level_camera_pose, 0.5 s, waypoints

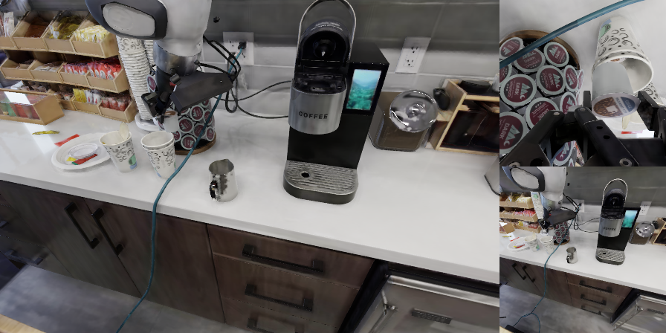R -211 272 580, -36 86 36, -67 3 -74, 50. Camera 476, -1 61 80, 100 2 0
R447568395464586536433503426050

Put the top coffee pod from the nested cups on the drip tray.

R492570372493578562401503485010
